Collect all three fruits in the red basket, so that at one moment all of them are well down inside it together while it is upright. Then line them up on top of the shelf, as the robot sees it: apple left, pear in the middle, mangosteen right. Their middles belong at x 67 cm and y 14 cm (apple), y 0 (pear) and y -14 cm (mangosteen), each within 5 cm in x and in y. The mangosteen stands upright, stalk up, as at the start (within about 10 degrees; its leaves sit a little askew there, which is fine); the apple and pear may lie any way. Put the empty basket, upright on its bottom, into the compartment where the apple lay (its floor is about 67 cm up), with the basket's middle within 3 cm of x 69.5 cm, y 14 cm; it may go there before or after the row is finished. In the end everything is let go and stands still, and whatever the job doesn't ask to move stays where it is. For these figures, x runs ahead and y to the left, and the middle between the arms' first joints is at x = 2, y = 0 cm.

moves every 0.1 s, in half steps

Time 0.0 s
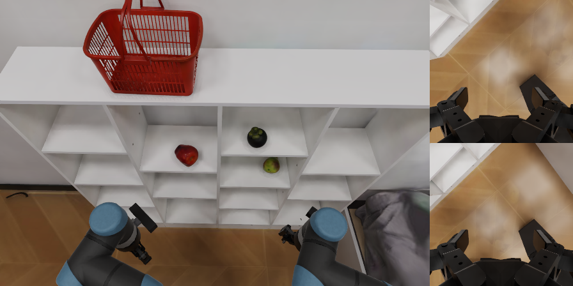C557 R563727295500600500574500433085 L437726298499600499573501432085

R488492505502494499500 L500478506505498495500
R476484512507490498500 L499456512511498491500
R456470523512480493500 L498416524521496483495
R445462528515476492500 L495394532527494478495
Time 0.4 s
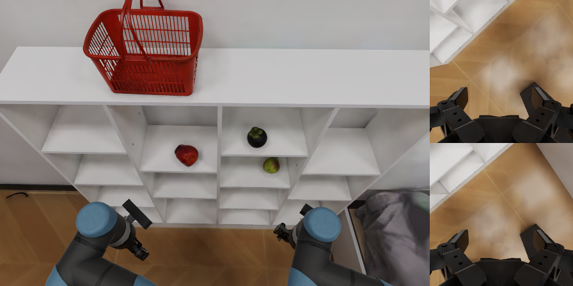C557 R559724297501600504578502437085 L437719300504600506574501432085

R427450538520468489500 L495362540534492474491
R417446544522464489500 L494350544537492471500
R409442552526460488500 L494338546540492469492
R407444553524458488500 L494340546540490467500
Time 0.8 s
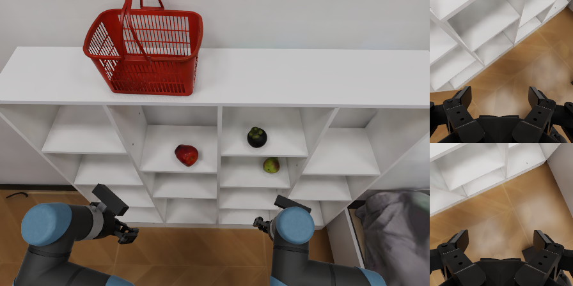C557 R543713307506598521591503459085 L436688309523592532578502438074

R407446553526458488500 L496340546540490469492
R406448555524458488500 L499342548540490469500
R406448555526460488500 L503342549537490471492
R404450557524460488500 L508342548537490473500
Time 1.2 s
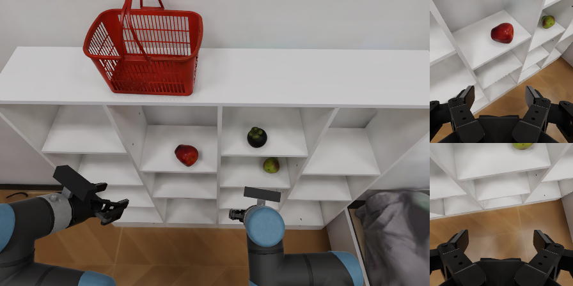C557 R526703317505592539599501485085 L436658318537575555582502443066

R403452558526460488500 L513344549536490475494
R404454561524458488500 L519344551535488477500
R404458563526458488500 L525346552535488478500
R404460563526460488500 L529346552534488480500
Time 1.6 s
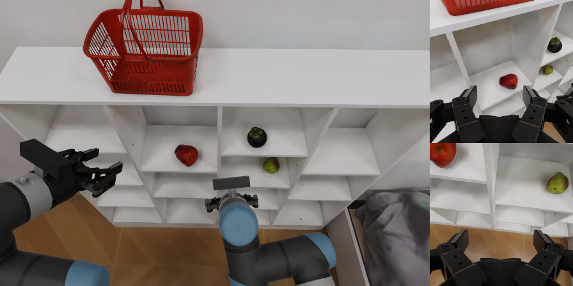C557 R508694329499584554599494511085 L440629327541554574586502450062

R403464565525460490500 L536348551532488482500
R405466567524460490500 L540348552529486483500
R407474568524460490500 L545350554529486485500
R409478568523462492500 L548352553531484486500
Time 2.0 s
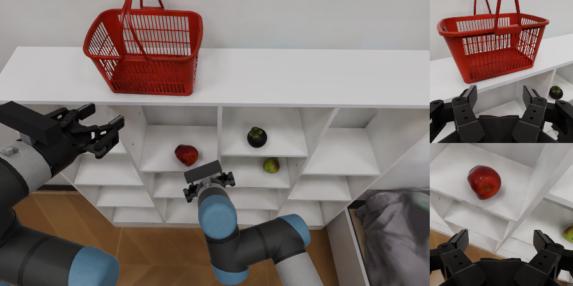C557 R491687341489575566593484533085 L447600337539533586591502458062

R423486560521468493500 L548354553531486486495
R435490555516474496500 L546352552529486485495
R456498538511482497500 L541370548526488488494
R467500528507486498500 L538386542522488489500
